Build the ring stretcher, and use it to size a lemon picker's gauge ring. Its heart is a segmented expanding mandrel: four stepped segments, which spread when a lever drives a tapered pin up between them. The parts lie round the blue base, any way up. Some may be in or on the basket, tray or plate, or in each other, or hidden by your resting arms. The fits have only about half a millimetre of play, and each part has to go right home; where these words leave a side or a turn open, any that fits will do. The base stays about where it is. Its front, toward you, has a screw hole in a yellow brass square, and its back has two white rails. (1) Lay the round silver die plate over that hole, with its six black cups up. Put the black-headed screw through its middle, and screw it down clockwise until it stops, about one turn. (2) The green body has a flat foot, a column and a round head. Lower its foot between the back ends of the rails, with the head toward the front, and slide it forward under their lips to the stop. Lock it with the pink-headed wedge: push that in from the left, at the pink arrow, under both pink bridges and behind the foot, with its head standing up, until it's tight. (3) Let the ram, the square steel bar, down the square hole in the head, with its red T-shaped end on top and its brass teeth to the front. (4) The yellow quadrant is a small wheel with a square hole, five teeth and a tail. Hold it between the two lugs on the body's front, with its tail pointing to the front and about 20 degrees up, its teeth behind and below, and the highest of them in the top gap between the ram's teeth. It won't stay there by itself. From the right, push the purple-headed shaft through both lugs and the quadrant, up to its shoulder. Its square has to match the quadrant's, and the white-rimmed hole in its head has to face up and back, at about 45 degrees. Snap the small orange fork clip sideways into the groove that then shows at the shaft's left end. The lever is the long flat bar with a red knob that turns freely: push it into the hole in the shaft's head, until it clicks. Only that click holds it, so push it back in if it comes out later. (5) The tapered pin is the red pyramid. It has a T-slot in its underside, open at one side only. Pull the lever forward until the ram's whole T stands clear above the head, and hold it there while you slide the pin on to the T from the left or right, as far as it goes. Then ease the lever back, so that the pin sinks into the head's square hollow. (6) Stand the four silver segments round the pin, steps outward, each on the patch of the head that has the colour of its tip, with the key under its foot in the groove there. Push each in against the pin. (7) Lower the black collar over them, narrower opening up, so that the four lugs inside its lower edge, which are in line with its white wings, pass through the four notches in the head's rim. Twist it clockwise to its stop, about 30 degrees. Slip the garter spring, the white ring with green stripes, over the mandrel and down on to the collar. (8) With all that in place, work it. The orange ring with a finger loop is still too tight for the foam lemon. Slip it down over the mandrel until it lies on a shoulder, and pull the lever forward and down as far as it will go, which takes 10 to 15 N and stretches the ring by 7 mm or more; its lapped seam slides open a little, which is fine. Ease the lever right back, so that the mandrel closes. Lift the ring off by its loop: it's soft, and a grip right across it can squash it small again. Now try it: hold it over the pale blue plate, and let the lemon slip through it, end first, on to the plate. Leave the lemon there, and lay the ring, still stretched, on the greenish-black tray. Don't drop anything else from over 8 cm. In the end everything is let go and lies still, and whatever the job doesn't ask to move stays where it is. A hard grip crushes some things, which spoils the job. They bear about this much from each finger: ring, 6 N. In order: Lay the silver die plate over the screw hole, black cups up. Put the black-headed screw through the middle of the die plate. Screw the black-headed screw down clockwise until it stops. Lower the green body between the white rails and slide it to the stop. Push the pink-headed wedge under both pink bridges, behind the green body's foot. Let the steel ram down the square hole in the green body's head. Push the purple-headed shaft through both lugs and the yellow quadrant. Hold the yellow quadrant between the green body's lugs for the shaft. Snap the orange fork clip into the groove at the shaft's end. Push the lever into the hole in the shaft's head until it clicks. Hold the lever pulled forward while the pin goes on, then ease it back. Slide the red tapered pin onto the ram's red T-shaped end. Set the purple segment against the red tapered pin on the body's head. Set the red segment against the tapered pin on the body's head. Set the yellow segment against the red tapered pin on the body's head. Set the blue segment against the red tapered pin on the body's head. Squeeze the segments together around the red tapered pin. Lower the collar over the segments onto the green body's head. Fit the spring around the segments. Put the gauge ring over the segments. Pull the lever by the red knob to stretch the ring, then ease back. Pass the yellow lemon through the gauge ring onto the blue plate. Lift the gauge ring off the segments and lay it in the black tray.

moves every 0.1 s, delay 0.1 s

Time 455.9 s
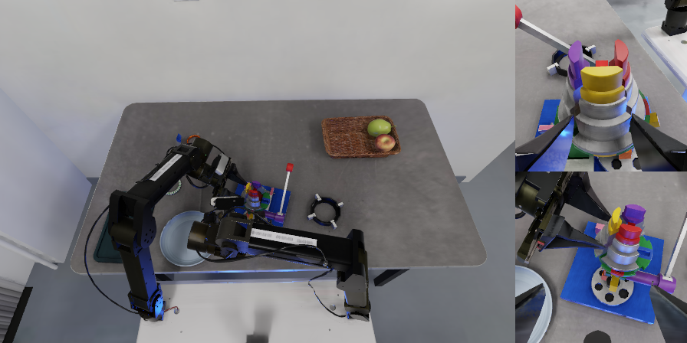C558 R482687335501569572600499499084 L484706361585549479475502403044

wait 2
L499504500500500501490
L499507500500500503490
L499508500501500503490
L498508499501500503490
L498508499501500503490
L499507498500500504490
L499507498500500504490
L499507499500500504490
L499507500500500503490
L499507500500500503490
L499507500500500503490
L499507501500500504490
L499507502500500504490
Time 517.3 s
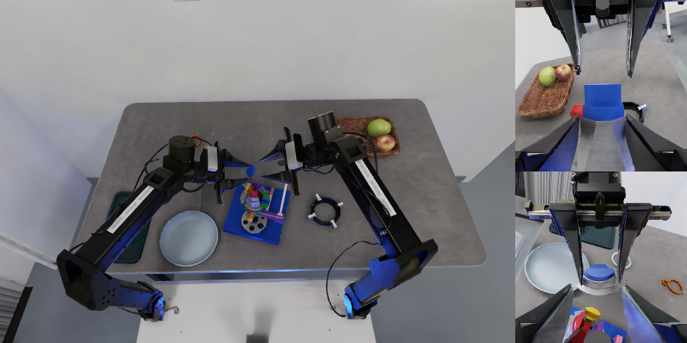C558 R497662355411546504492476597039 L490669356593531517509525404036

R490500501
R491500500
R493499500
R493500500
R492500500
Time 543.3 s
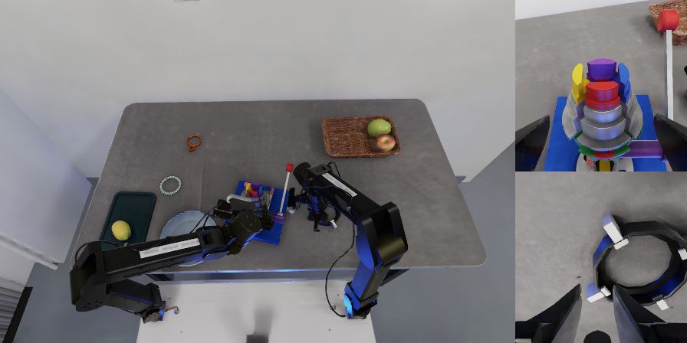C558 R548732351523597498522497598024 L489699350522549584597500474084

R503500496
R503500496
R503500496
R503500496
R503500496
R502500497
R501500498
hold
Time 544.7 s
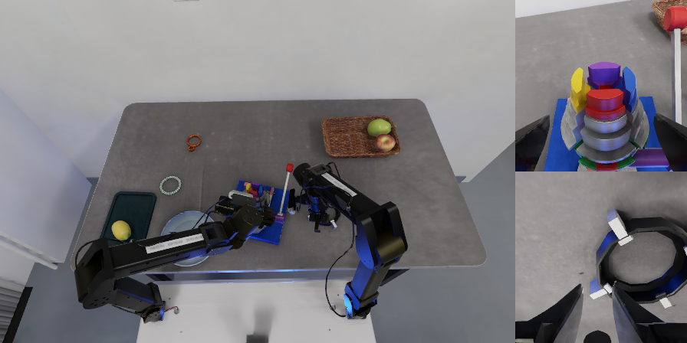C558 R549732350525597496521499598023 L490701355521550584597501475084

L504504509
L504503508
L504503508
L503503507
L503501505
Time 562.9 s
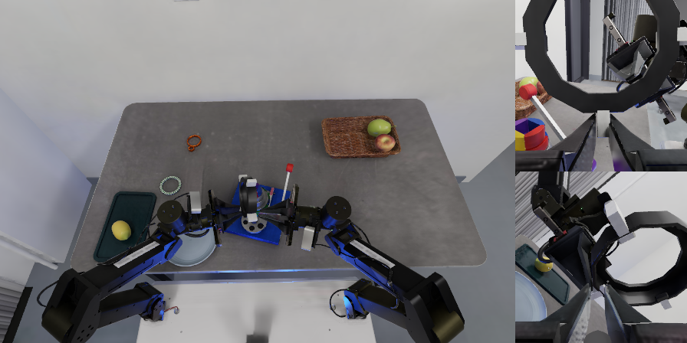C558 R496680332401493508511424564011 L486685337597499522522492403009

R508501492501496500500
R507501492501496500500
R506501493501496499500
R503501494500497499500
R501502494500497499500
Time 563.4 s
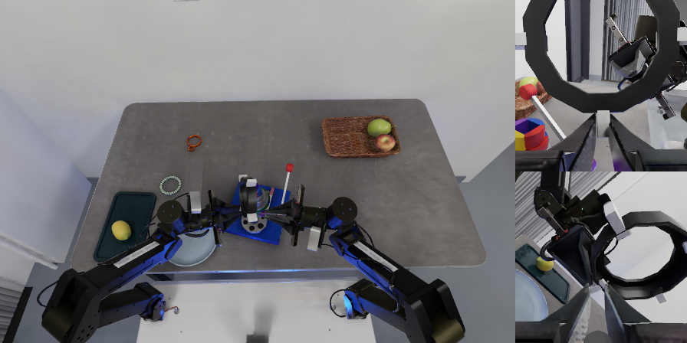C558 R500680332401493508511424564011 L486685337597499522522492403009

R500501494501497500500
R500501494501497500500
R500501494501497500500
R500501494500496500500
R500501494500496500500
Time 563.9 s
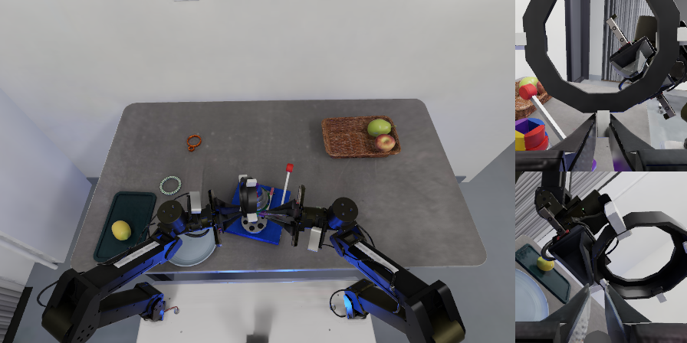C558 R500680331401493508511424564011 L486685337597499522522492403009

R500501495500497499500
R500501495501497499500
R500501495501497499500
R500501495501497500500
R500501495501497500500
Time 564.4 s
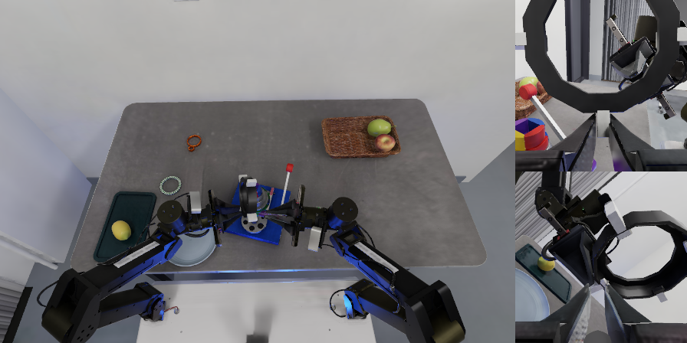C558 R500680331401493508510424564011 L486685337597499522522492403009

R500501495501497500500
R500501495501497500500
R500501495500497500500
R500501494500497499500
R500501494500497499500
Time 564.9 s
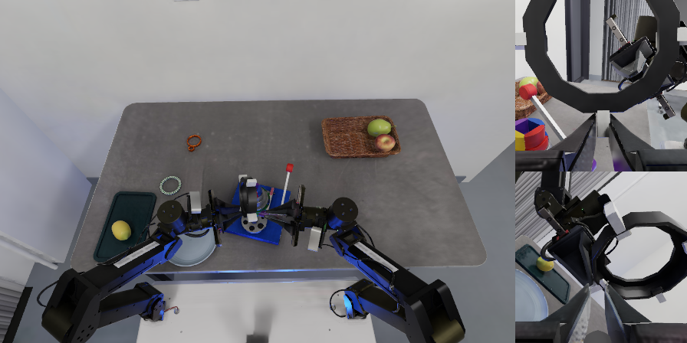C558 R500680331401493508511424564011 L486685337597499522522492403009

R500501495501497499500
R499501495501497500500
R499501495501497500500
R500501494501497500500
R500501494501496500500
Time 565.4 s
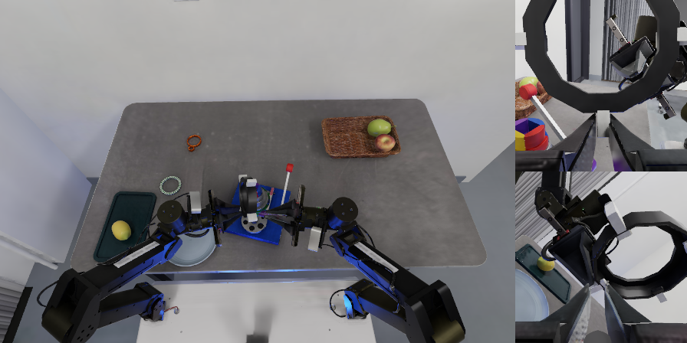C558 R500680331401493508510424564011 L486685337597499522522492403009

R500501494501496500500
R500500495501497500500
R500500494500497499500
R500501494500497499500
R500501495500497499500
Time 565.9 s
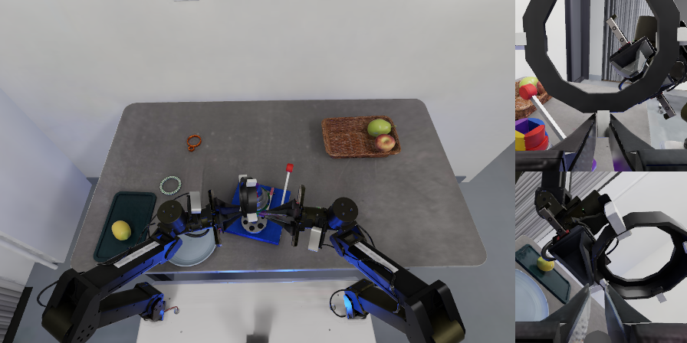C558 R500680331401493508510424564011 L486685337597499522522492403009

R500501495501497500500
R499501495501497500500
R499501495501497500500
R500501494501497500500
R500501494501496500500
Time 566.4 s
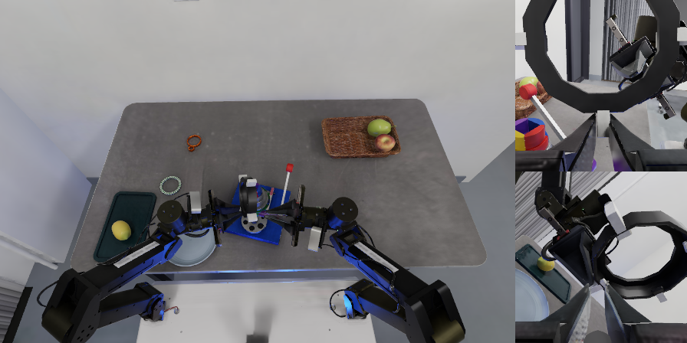C558 R500680331401493508510424564011 L486685337597499522522492403009

R501501501497499499500
R503501508494503498500
R507502517489507497500 L503501506498499502492
R510503523485510497500 L505501513495497505492
R512505525483512497500 L508501520493494509492
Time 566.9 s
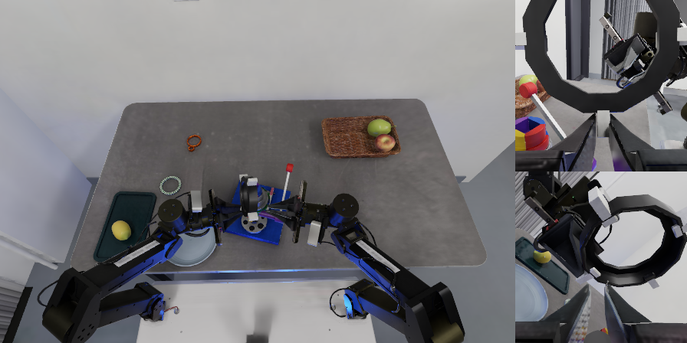C558 R502680337401496516514430570011 L487685338597501523523490403009

R513505524483512497500 L509502524491493512492
R515506523483512497500 L508506524490492514492
R516506522483512497500 L506508521490493515492
R517507519483512497500 L503508516491493517492
R518507517484512498500 L500508513492494518492
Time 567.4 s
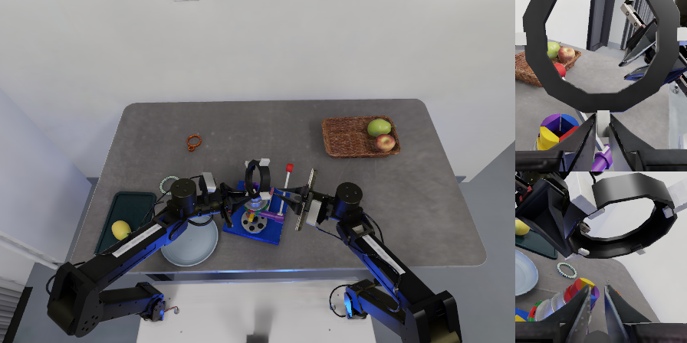C558 R509682350408508539530448580011 L490686349592523533537481409009

R520507516484513498500 L497508509492495518492
R521507515484513498500 L495509506492496519492
R522507512484513498500 L492507501492497519492
R522508510484513499500 L489506498493497520492
R523508508485513499500 L486505494493498520492
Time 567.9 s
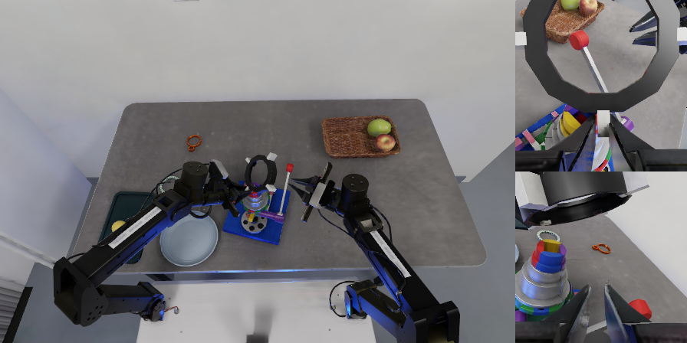C558 R519686359422524557548467581011 L488688353578552535550482415009

R524508506485513499500 L484505491493499520492
R525507504485513499500 L482504489493501520492
R525507502485513499500 L480503488493501521492
R525507499486513499500 L484503491493502521492
R526507497486514499500 L487504495494502521492
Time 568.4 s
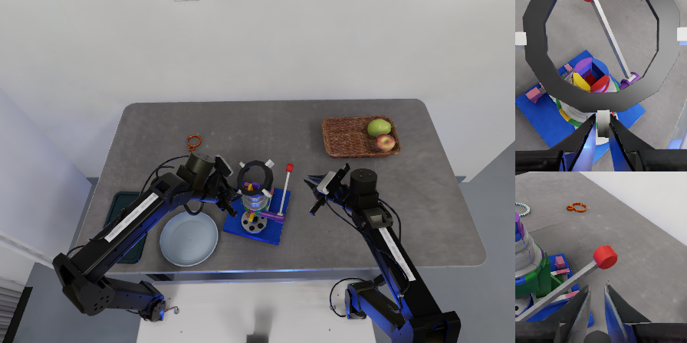C558 R532689363439542567567483572011 L481688350557577528556489418009

R526507494486514499500 L492507500494503520492
R526507492486514500500 L495507504494504520492
R526507490486514500500 L496508504494505520492
R526506488486514499500 L495508503494505519492
R526505485487514499500 L495506500496504514492
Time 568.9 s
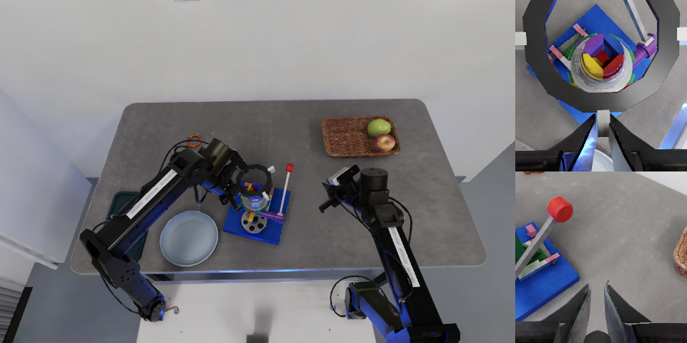C558 R547693361460560569584494554011 L478690351532593518554498416009

R526505483487515499500 L496504498497503510492
R524504481487514499500 L498502498498502505492
R521503481488513500500 L500502498
R513502485492509500500
R509501487494507501500
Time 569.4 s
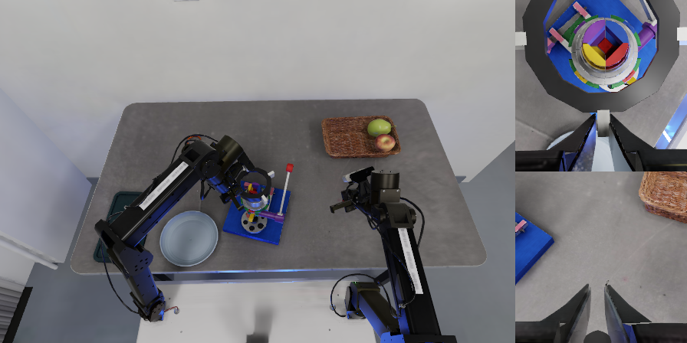C558 R560695353480575563595498532011 L477691351521597514552501414009

R507499489495505501500
R506499490496504501500
R504499491496503501500
R503499493497502501500
R502499495498502501500
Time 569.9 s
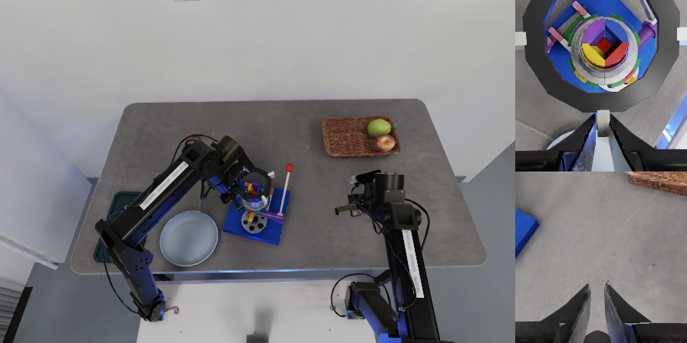C558 R565696348488581558598499521011 L477692351521597514551501414009

R501499495498502501500
R501498495498502502500
R501498495499501502500
R499499497
R497499499
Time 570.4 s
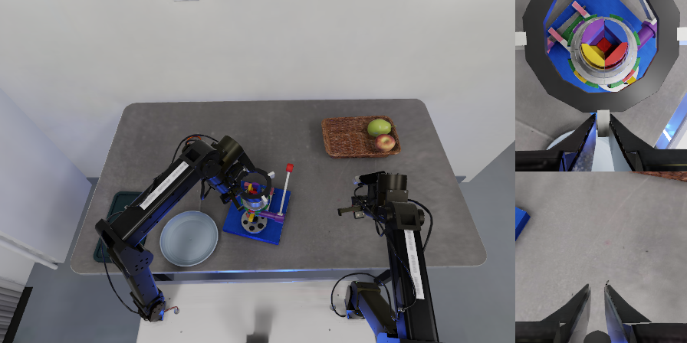C558 R567696346492583555599498516011 L477692351521597514551501414009

R496498500
R495498501
R495499501
R495498501
R495498501
R495499501
R495498501
R495498501
R495498501
R495498501
R495499501
R495499501
R497499501
R497499501
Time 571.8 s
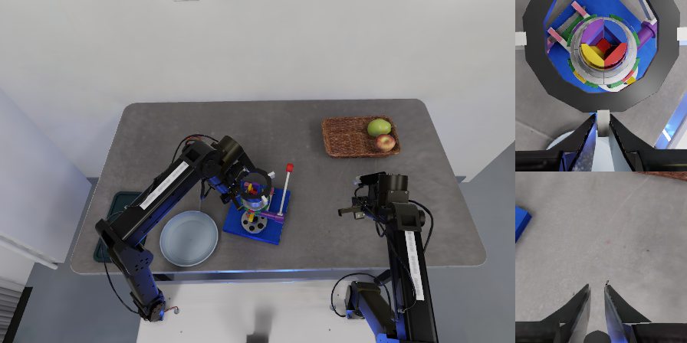C558 R567696346491583555599499516011 L477692351521597514551501414009

R497499501
R497499501
R497499501
R498499501
R498499501
R498499501
R498499501
R498499501
R498499501
R498499501
R491500506503497500510
R483500510506494499510
R474499514510491500524
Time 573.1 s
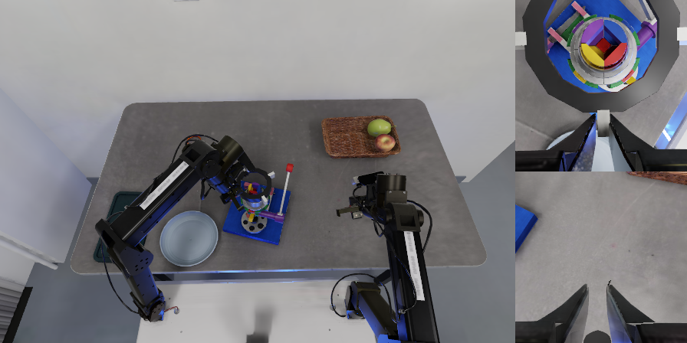C558 R564696347489582557598500520017 L477692351521597514551501414009

R468498516512490500519
R476498513509492501511
R475497510509493501520
R468496508511491502518
R471496507510492503511
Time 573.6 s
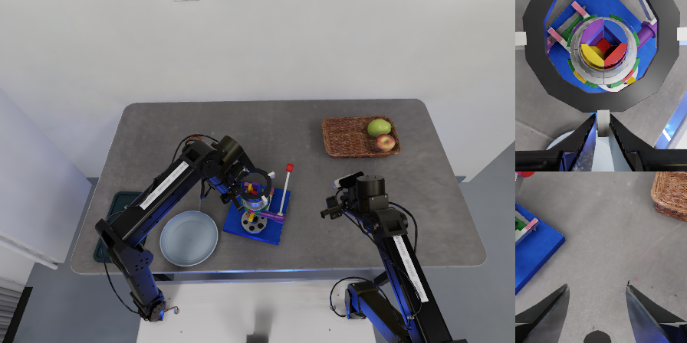C558 R551696351478572565593496536050 L477692351521597514551501414009

R472494506510493504519
R467494503510492504518
R470495502509493504511
R470493500509493505513
R466492497510492507511
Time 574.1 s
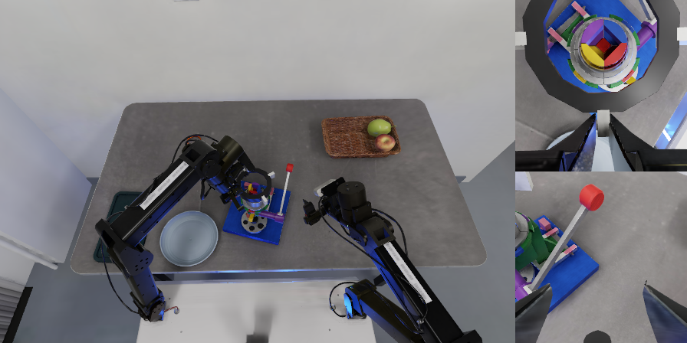C558 R536694352463561570587495549075 L477692351521597514551501414009

R470492496509492507506
R470492493508493507500
R468491490508492508500
R471492490507493508500
R477492491506494507500
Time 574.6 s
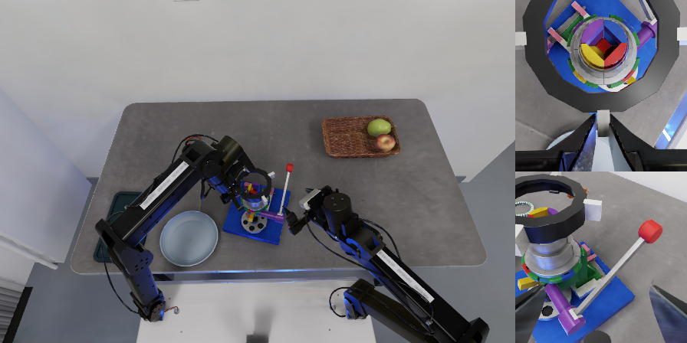C558 R520692348446547570578497562083 L477692351521597514551501414009

R482492492505496506500
R485493493504496505500
R488495494503497505500
R490496495502498504500
R492497496502499503500
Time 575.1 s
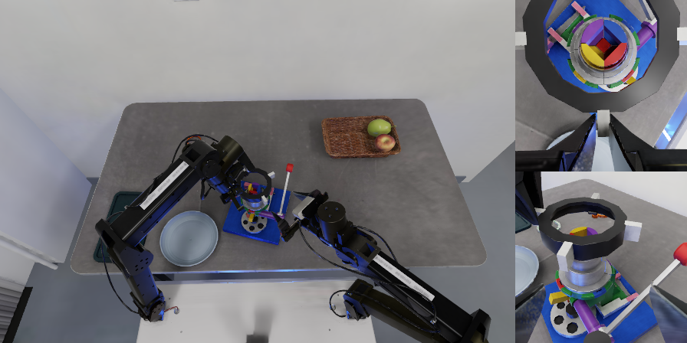C558 R512690343437539567573499569083 L477692351521597514551501414009

R495497498
R496498498501499502500
R495497497501499503500
R494497496502498503500
R494498496501499503500
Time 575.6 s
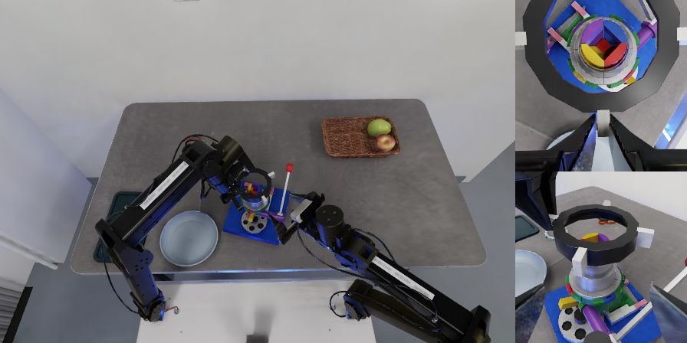C558 R510689342434535567571499570083 L477692351521597514551501414009

R497498498
hold
hold
hold
L500507500
L500515500
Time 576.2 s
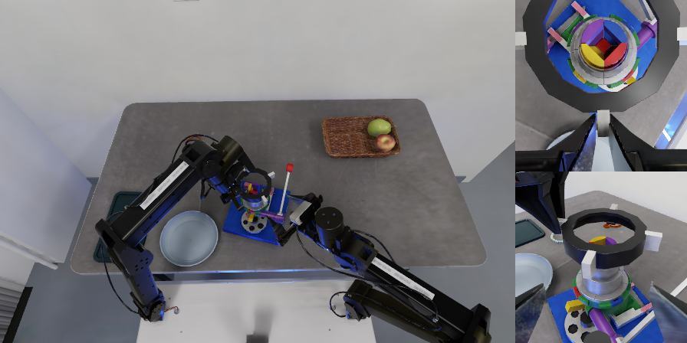C558 R508688341433534566570500571083 L477692351521597514551501414009

L501523500
L502523501501501498491
L502515502
L502512503
L501511503
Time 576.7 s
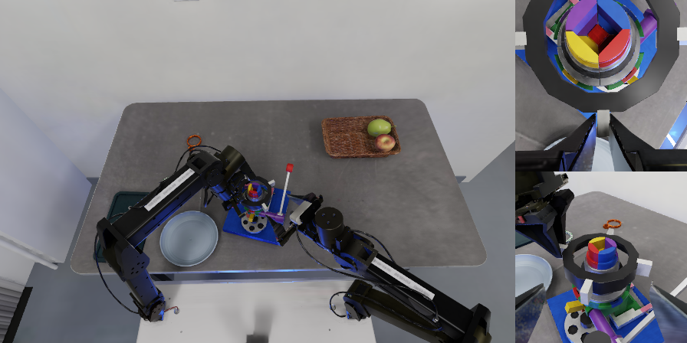C558 R508688341433533566570501571083 L477702350521597512550500413009

L500510502
L501508502
L501507502
L500507501
L500507501
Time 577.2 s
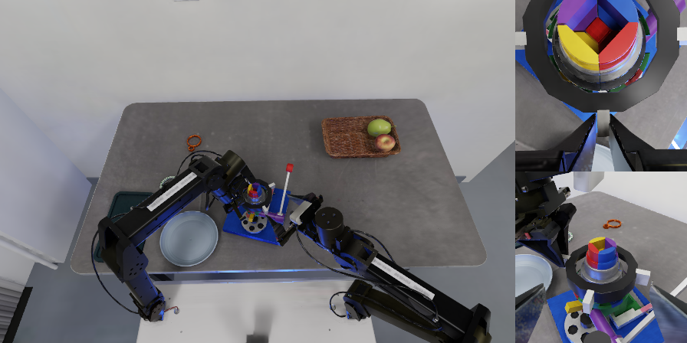C558 R508688341433533566570501571083 L478707351521597512550500413009

L500503501
L500504502
L500505502
L500504501
hold
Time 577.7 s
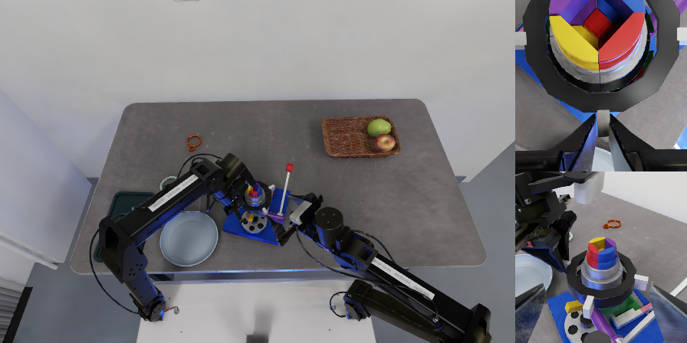C558 R508688341433533566570501571083 L478710351522597513550500413009

hold
hold
hold
L499499501
L499500501
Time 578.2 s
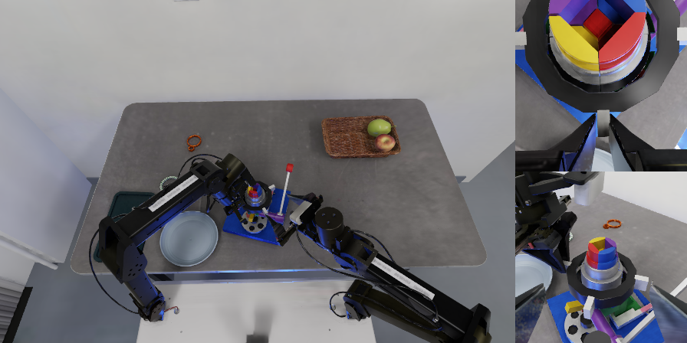C558 R508688341433533566570501571083 L478710351522597513550500413009

L499502501
L499504501
L500506501
L500507501
L500505501
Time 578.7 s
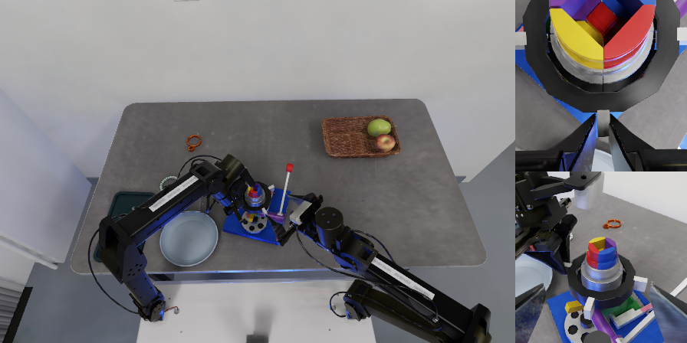C558 R508688341433533566570501571083 L477712351522597513550500413009

L500505501
L500506500
L500505500
L500504501
L500502501
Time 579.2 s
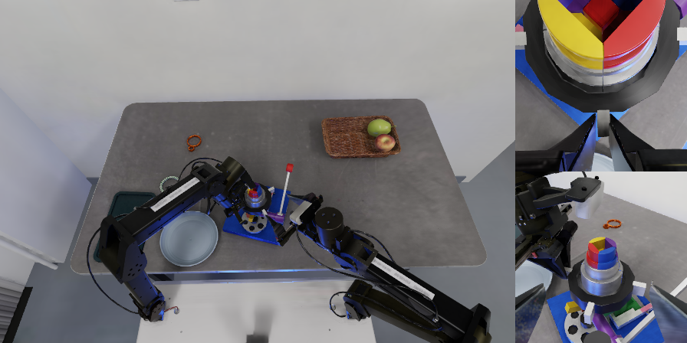C558 R508688341433533566570501571083 L477714351522597513550500413009

hold
hold
hold
L499501501501502501491
L498501502501504501492
L498501504501507501492
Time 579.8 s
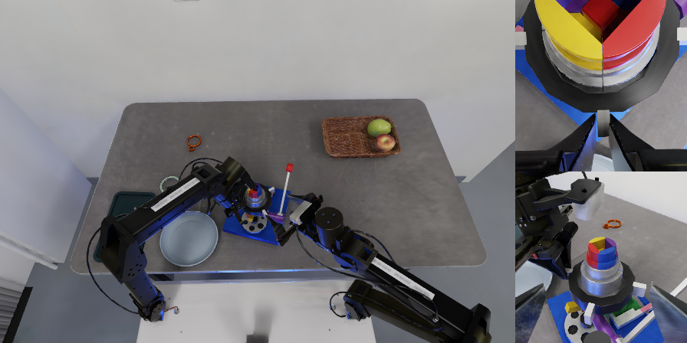C558 R508688341433533566570501571083 L477714351522597513549501413009

L497501505500509501492
L497501505500511501492
L497501506500511501491
L497501505500511501492
L497501505500511501491
